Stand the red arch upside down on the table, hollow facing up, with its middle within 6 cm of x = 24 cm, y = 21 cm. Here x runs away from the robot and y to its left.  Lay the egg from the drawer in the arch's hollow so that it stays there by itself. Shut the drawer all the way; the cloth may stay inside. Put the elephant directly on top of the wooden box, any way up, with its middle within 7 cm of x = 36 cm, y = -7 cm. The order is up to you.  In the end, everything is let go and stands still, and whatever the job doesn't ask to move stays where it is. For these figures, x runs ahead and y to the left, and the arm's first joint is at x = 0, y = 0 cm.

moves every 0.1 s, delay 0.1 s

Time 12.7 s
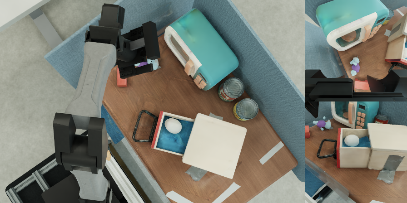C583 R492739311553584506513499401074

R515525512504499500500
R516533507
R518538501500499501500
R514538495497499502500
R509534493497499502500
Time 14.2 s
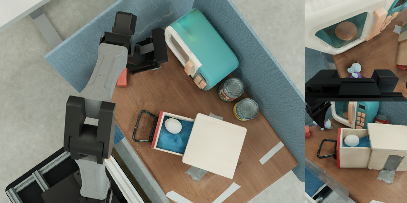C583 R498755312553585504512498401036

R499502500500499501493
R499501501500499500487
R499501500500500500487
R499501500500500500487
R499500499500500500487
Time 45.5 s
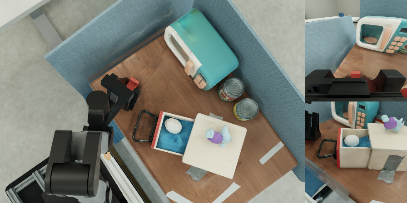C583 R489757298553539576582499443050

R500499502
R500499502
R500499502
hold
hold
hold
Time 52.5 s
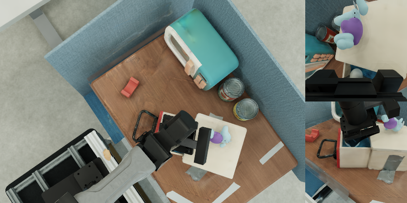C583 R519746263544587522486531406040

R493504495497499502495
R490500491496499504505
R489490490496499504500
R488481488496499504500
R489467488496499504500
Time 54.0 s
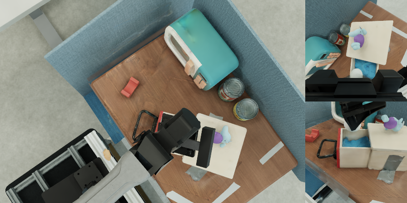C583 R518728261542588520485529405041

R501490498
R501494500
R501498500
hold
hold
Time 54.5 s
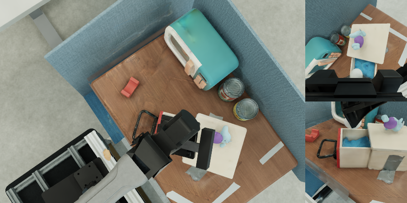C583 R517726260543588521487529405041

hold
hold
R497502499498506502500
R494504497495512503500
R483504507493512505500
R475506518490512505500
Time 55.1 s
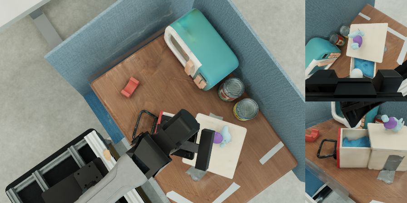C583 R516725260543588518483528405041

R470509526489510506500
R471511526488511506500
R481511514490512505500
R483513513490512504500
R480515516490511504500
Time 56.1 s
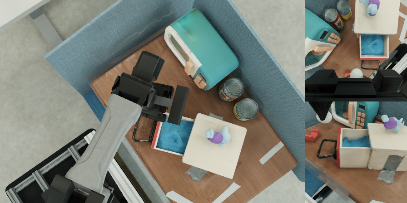C583 R498730281531595497473506404041

R484520518494505501500
R484519518495505500500
R486517516496504500500
R488516512497503499500
R491514509497503499500
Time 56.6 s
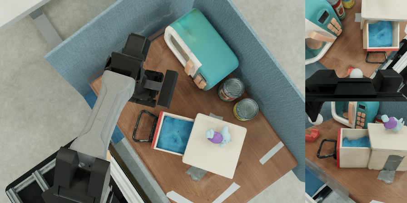C583 R491735289528596492472501404041

R491513508497502499500
R492513508497502499500
R493513507497502499500
R493513506497502499500
R493513505497502499500
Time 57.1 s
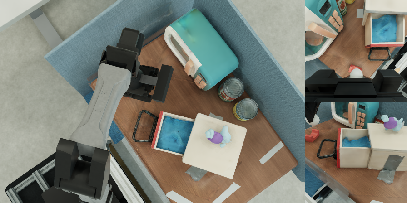C583 R489737292528596492472500404041

R493512505497502499500
R495511503497502499500
R497510502498502499500
R498509500498502499500
R498509500498502499500
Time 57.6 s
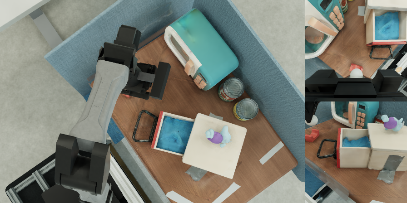C583 R487738294528596491472499404041

R498509500498502499500
R498509500498502499500
R498509499
R499507499
R500504499
R501503499
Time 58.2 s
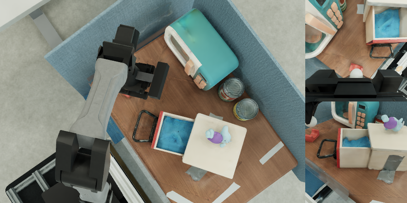C583 R486739294528595490471498404041

R501503499
R501502498
R500502499
R500502499
R500502499
R500502499
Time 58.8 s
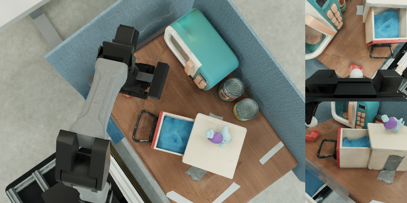C583 R487740294529595489470498405041

hold
hold
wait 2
R501503507503499499500
R502505512505499499500
R501511509503499499500
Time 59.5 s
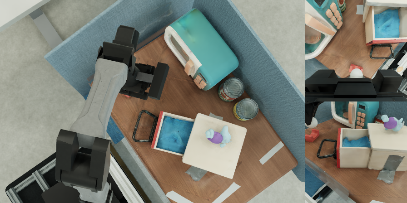C583 R487740294529595490470499405041

R500513504501498500500
R498514500
R498511498499498500500
R498509500
R499508502
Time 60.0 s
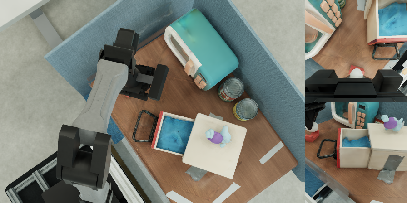C583 R487745294529595490471499404041

R499507501
R500507500499499500500
R499507499
R499506499
R499504499499499500523
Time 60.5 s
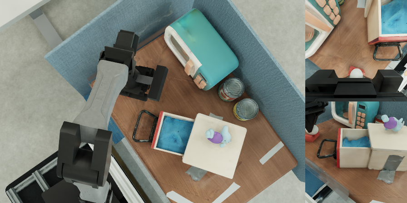C583 R486748294529595490471499404041

R500501501499499500523
R500500502500499500515
R500499502
R500498502
R500498502
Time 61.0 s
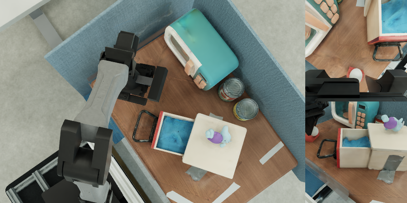C583 R486750294529595489471497404064

R500498502
R500498502
R500498502
R500498502
R500498502
R501498502
R501498502
R501498502
R501498502
R501498502
R501498502
R500498502
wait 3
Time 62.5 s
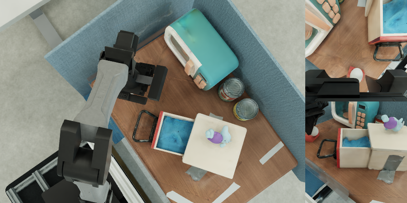C583 R486749294529595490472498404064

hold
R499496494497500501500
R498491489495500501500
R498482488495500501500
R497474486494500501500
R502469483496502496500
R507466481498503491500
R506471470498505487495
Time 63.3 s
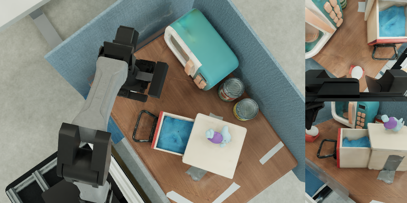C583 R487742294532594489472498404064

R503477462498506485495
R499492453497507484490
R497506447495507485490
R497518450495506487490
R499524458497505488490
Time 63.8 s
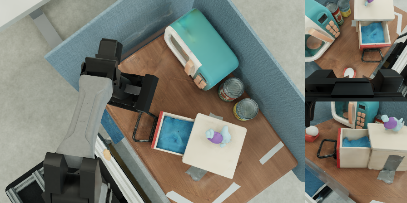C583 R486738283547588487470502405045

R500530471500503491490
R501535483503501494491
R509533486502499496490
R516530485500497498500
R525520485499497499500
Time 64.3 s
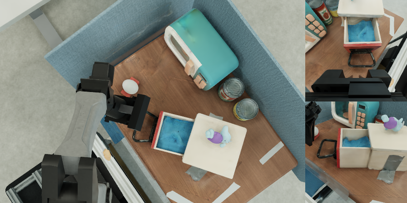C583 R486750271554582483471499404024

R533512484
R536506485
R536502485
R537502484
R537502483
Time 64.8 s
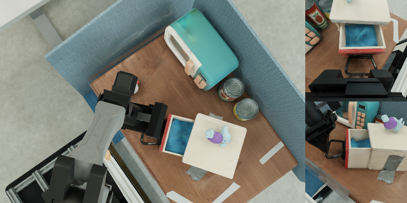C583 R498754266553583482471498404026

R525502488
R521502487499499499500
R519502487
R518502487500501499500
R518502486
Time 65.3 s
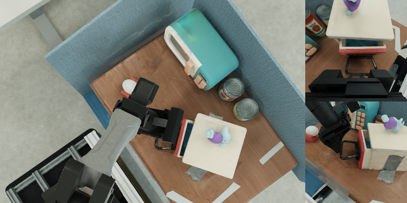C583 R508754262554583482471498404026

R514502487500501499500
R511502488
R508502489
R507503489
R507503488499501500500
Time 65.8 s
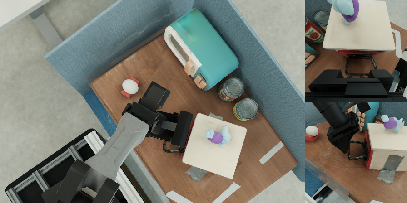C583 R514754261554582482470499405026

R507503488499502501500
R507503487
R505503488
R502503489
R501503489
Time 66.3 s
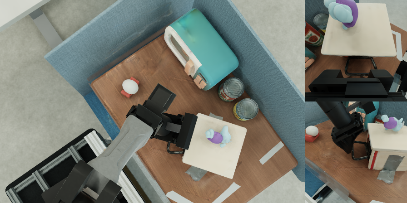C583 R516754260554582482470499405026

R501503489
R501503489
R501503490
R501503490
R501503490498502499500
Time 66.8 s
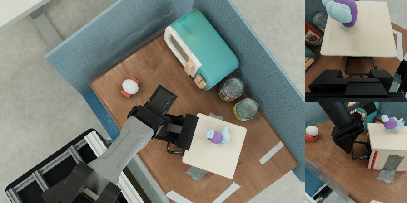C583 R516754260553583483470500405026

R501503490497502499500
R501503490497502499500
R501503490497502499500
R501503490497502499500
R501503490497502499500
R501503490497502499500
R501503490497502499500
R494503487496505500509
R487502485495508500509
R476497484493506501519
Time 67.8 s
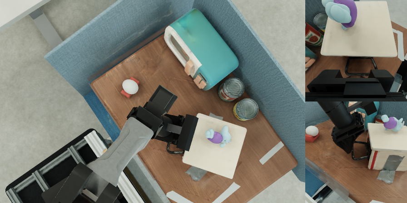C583 R516754259553583483468501405036

R467490487491504502511
R465479491492500503515
R469468499495498503508
R481455505500499501515
R489448510503500500508
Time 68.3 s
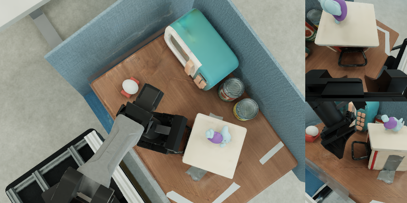C583 R508747256552582476468493405061

R491447511504501499512
R491450511504501500506
R489466506502500501505
R488480502
R487491498
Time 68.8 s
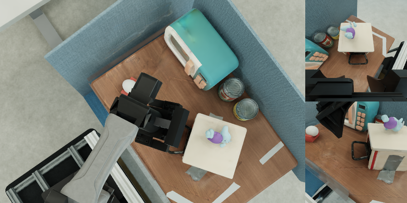C583 R509732261555581480468499405074

R488494500
R490493503
R491493504
R493493505
R496495504
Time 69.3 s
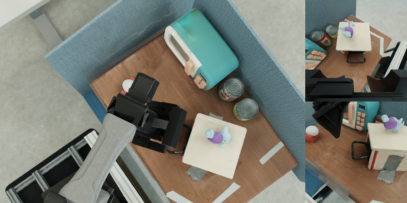C583 R507731260554581479468496405074

R497498503
R497500501
R498501502
R498501502
R499500502
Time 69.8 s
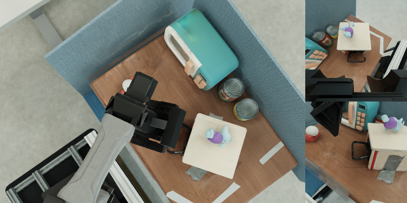C583 R506730260554582479468498405074

hold
hold
hold
hold
hold
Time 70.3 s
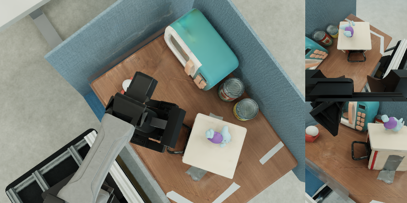C583 R506730261553582480468498405074

hold
hold
hold
hold
hold
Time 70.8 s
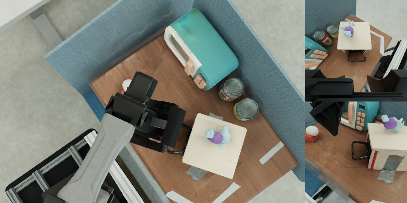C583 R506730261553582480468498405074

hold
hold
hold
hold
hold
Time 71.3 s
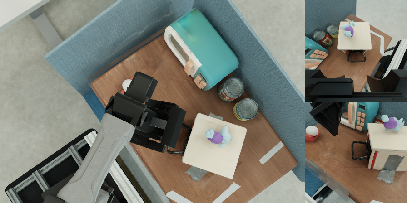C583 R506730261553582480468498405074

done
